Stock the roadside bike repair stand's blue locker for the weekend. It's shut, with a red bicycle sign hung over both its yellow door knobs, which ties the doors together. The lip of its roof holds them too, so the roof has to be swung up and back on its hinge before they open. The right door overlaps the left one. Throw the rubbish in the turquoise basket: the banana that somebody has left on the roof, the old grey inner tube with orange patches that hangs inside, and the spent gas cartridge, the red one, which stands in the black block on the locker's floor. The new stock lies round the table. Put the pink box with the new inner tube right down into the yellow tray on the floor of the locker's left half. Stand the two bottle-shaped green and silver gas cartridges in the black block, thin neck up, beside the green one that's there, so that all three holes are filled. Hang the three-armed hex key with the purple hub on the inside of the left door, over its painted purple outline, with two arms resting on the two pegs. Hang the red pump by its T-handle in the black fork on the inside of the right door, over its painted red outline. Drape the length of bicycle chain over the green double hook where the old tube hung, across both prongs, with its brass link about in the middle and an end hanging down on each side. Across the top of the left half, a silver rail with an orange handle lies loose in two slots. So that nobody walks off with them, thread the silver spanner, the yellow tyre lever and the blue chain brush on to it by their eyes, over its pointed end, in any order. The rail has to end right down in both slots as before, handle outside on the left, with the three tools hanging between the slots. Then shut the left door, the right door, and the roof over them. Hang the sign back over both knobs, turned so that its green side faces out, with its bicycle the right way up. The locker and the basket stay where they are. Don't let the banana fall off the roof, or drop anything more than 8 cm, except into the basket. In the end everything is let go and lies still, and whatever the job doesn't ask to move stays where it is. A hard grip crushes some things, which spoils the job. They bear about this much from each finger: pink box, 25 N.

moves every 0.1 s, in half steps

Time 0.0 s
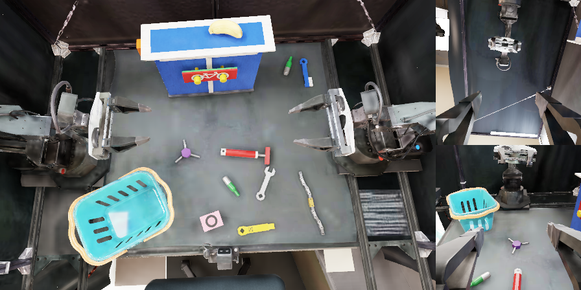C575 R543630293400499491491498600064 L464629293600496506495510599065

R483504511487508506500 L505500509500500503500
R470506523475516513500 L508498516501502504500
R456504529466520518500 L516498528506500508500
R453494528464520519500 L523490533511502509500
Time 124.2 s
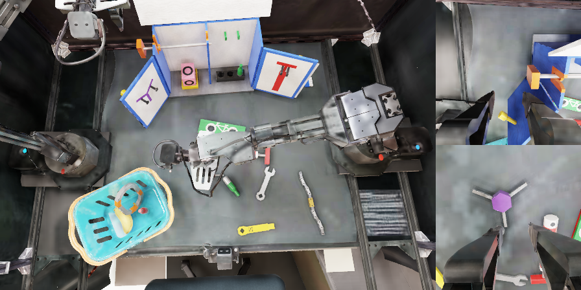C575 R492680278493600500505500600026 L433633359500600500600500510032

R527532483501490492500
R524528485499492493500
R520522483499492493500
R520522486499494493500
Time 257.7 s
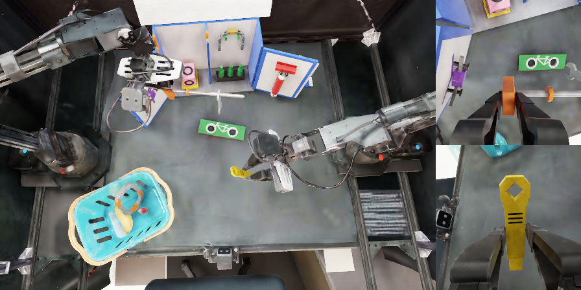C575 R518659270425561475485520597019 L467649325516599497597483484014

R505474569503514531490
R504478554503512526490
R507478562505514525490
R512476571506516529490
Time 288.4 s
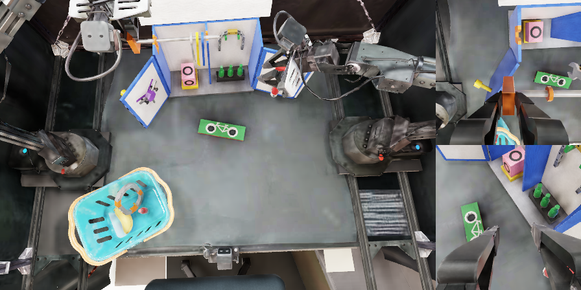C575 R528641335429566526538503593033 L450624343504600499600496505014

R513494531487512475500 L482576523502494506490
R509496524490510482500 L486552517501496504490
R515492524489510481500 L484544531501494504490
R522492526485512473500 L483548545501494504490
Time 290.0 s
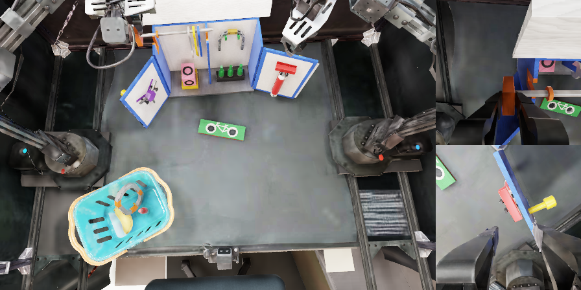C575 R548634346491600504562502579034 L446638360500600500599500511014

R514496507491506486500
R512496508491506486500
R513494510490508485500
R515496511488508486500
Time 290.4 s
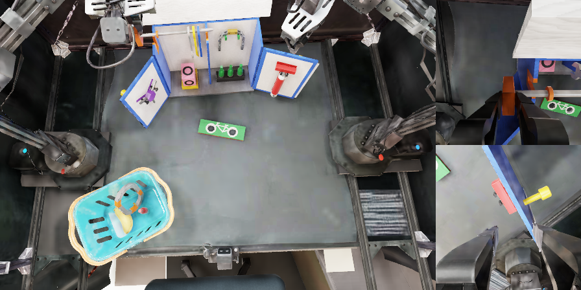C575 R550633347498600500564502577034 L446638360500600500599500511014

R516496510487508485500
R511498507491506489500
R505500503496504495500
hold
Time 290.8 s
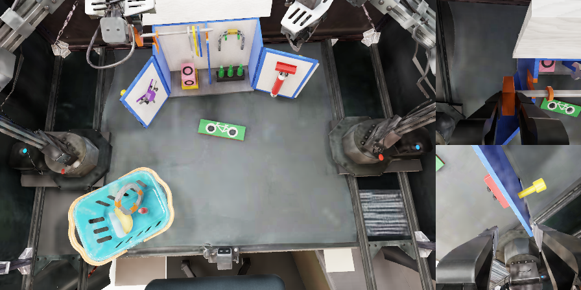C575 R551632348504600495566501575034 L446638360500600500599500511014

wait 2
L499504498
L499508498
L496512498
L493516498
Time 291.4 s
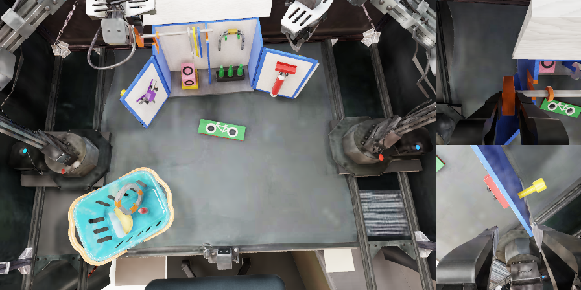C575 R552632348504600495566501575034 L446639360500600500599500511014

L493510498
L497506497
L495504497
L496502498
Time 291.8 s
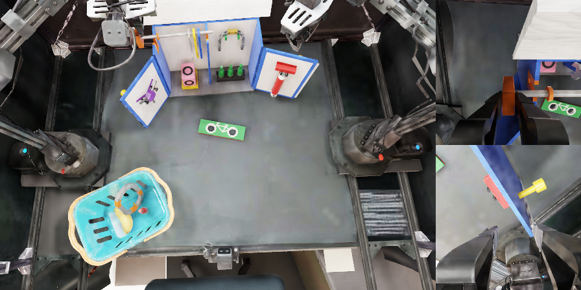C575 R551632348504600495567501575034 L446640360500600500599500510014

L497504497
L496502498
L496508498
L499512498
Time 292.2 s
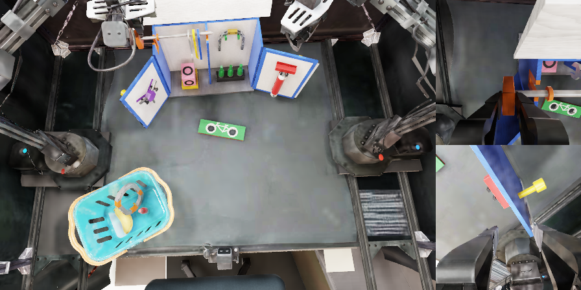C575 R552632348504600495567501575034 L446641360500600500599500510014

L498512501
L498514501
L498516501
L500514500
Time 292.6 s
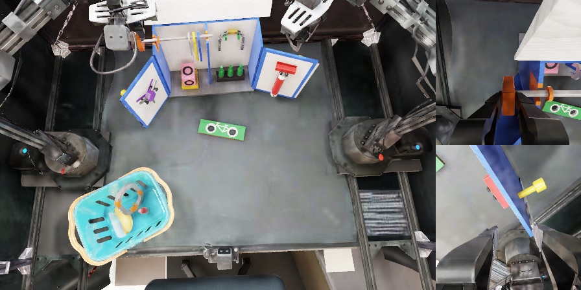C575 R552632348504600495567501575034 L446643359500600500599500510014

L500514500
L498514501
L498514501
L498514501
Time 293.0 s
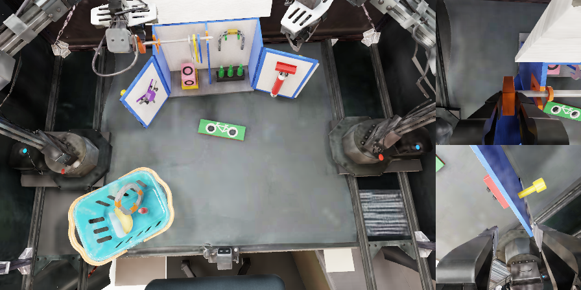C575 R552632348504600495567501575034 L446646359500600500599500510014

L498516501
L500514500
L500516500
L498514501
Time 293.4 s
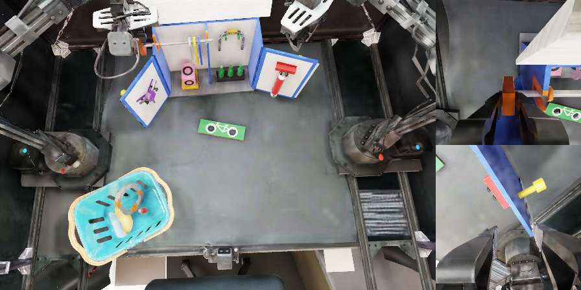C575 R552632348504600495567501575034 L446648359500600500599500510014

L500514500
L498514501
L498516501
L498514501
